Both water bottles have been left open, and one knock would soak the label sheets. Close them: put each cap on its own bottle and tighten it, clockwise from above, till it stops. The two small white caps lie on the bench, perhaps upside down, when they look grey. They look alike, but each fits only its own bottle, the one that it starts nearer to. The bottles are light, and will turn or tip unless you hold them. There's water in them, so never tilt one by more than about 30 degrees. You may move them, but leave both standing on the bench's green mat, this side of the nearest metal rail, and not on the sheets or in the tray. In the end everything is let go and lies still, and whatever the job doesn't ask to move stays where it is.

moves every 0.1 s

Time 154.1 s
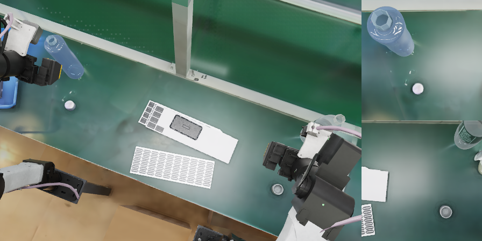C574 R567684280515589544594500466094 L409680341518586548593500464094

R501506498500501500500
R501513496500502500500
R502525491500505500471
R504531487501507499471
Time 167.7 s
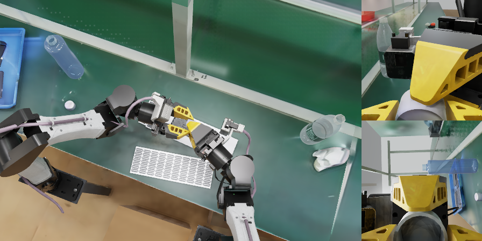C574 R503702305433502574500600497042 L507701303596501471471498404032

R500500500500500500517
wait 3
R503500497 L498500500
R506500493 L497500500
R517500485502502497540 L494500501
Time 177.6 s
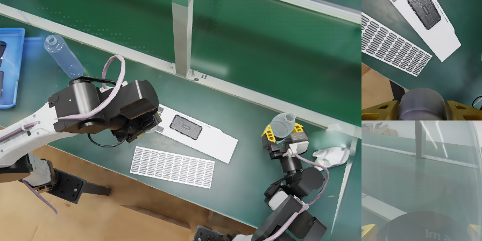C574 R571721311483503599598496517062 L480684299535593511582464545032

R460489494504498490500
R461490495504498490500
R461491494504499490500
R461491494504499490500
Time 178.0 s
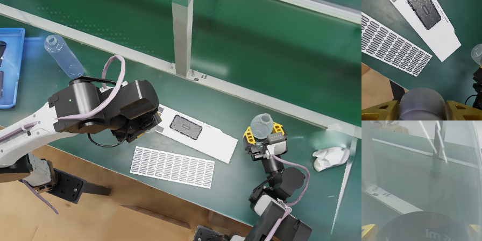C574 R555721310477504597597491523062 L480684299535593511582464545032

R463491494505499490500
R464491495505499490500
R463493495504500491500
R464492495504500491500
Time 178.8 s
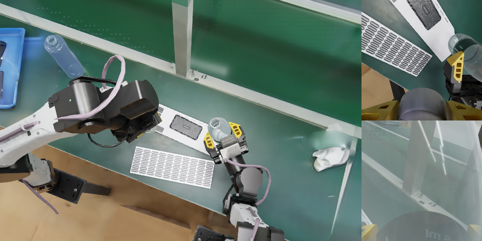C574 R525721308465506594591479535062 L480684299535593511582464545032

R468495496504501492500
R468494496505501492500
R469496496504502493500
R469496496504502493500
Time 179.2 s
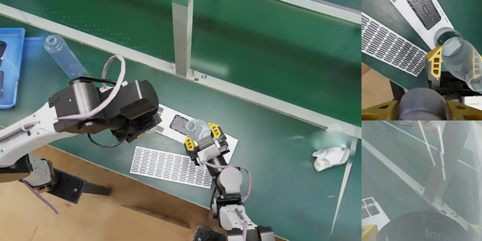C574 R510721307460506591587473540062 L480684299535593511582464545032

R472496497503502493500
R485494499504504495500
R490491502505504496500
R490488503506504496500
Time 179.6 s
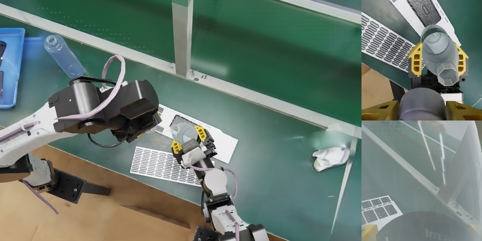C574 R502723305459510591586470542062 L480684299535593511582464545032

R487488503506502496500
R488487505506502497500
R491488506505502497500
R493488505505502498500
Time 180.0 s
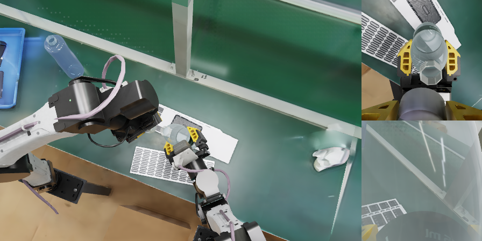C574 R496723304458510590584467543062 L480684299535593511582464545032

R494488505505502498500
R494489505504501498500
R494489505504501498500
R493488505505501499500
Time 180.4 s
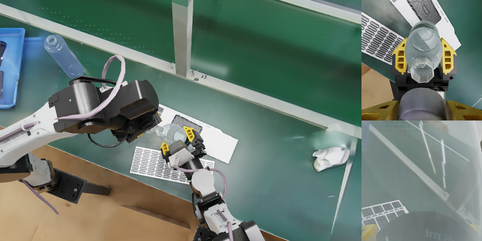C574 R494723304458511590583465543062 L480684299535593511582464545032

R495488504505501499500
R499488505505502499500
R501486505505502500500
R501486505505502500500
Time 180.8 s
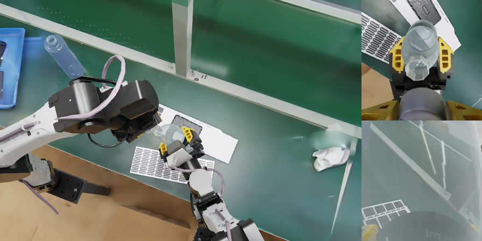C574 R493723304458511590583465543062 L480684299535593511582464545032

R501486505505501500500
R500486504505501500500
R500488503505501500500
R501490502504501500500
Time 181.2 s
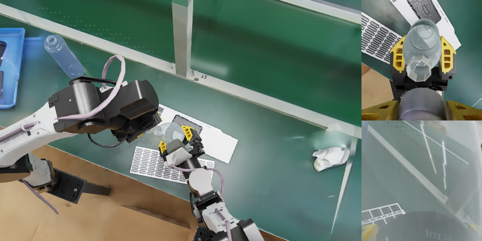C574 R493722305459510591583463542062 L480684299535593511582464545032

R501492501
R500495500
R500495500
R500496500
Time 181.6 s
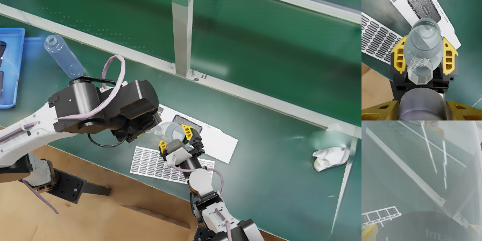C574 R493721306459508591583463541062 L480684299535593511582464545032

R500498500
hold
hold
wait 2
R500500500500500500490 L501503500
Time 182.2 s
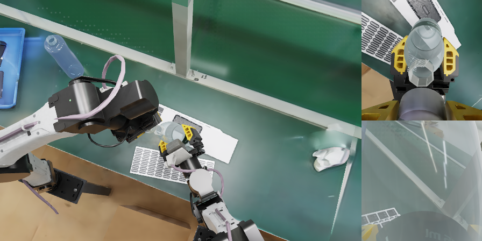C574 R493720306459507591583463541062 L480684299535593511582464545032

L502506500
L504514501
L505519501
L504521501
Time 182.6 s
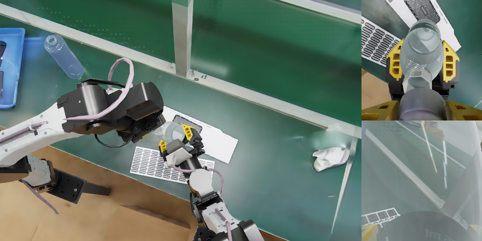C574 R493720306459507591583463541062 L482689299535593511582464545032

L503519500
L501512499
L501509499
L501508500
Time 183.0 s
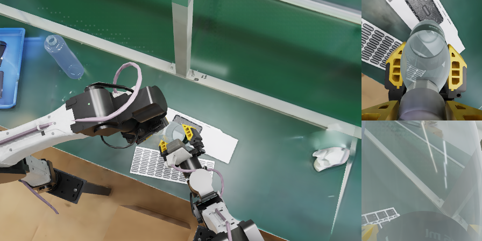C574 R493720306460507591584463540062 L484694299535593510582464544032

L501508501
L501508501
L501507501
L501508501
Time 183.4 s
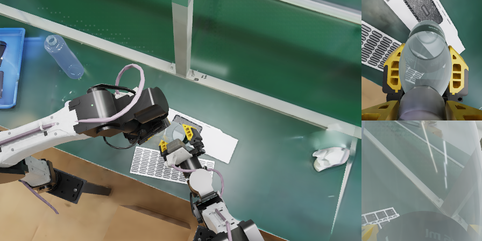C574 R493720306460507591584463540062 L484696300536593511582463544032

L500508501
L501509501
L501511501
L501511501
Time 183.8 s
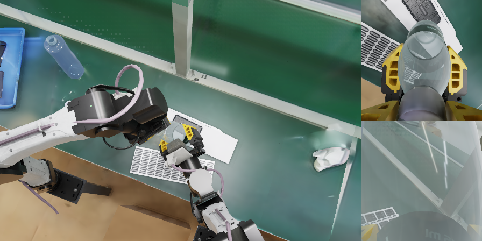C574 R494720306460507592584462539062 L485696300537592511581462544032

L501510501500499503490
L501510501500499503490
L501510501500499503490
L501510501500499503490
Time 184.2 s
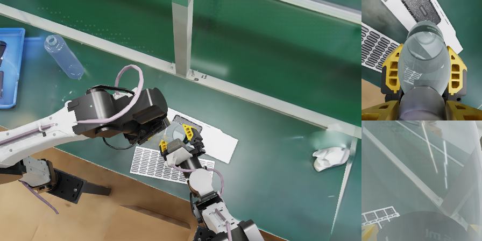C574 R494720306460508591584462539062 L485696300537592511581462544032

L501509501500500503490
R499499499 L501508500
L501508500
L501508500504511504490
L501508501509522506490
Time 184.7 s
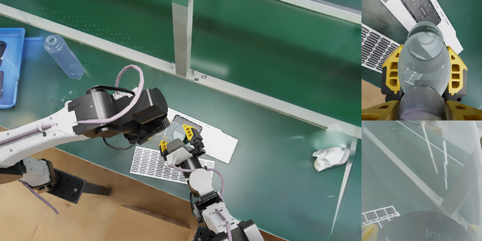C574 R494721306460508591584462540062 L485697300537592511583462541032

L501508500513532507490
L501509501515537507490
L501509501516539508490
L501509501516541508490
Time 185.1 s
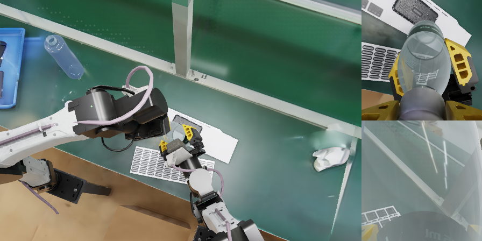C574 R493721306460508591584462540062 L485697300537592512592462507032

L501509500516541508490
L501509501517542508490
L501510501517542508490
L501510501517542509490
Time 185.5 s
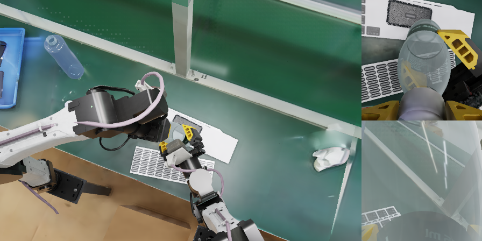C574 R493720306460508591583462540062 L485697300538592511588468466032

L500510501517541509490
L501510502517540509490
L501511503517540509490
R502501501 L500511504517540508490
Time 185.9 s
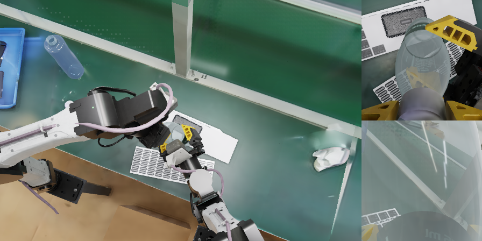C574 R493720306458507591583462541062 L485697299538592511569480431032

R502501501 L500511504517540508490
R502501501 L500510503517541508490
L499509502517541509490
L499509502517541509490
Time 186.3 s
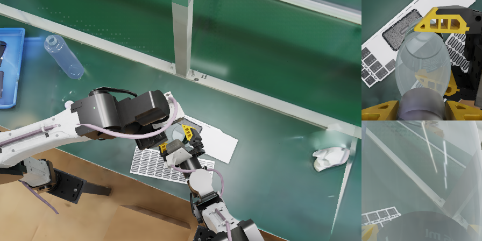C574 R493720306459508591583462541062 L486698299538592511539495408032

L499509503517541508490
L499510503517541508490
L500510503517541509490
L499510502517541509490
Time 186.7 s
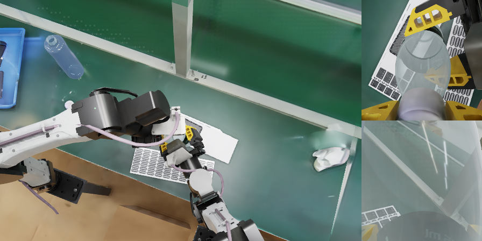C574 R494721306460508591584462540062 L486698300539591511502511401032

L499511502517542509490
R498499500 L498511502518542510490
R498499499 L497511502518543510490
R497499499 L496512503518543510490
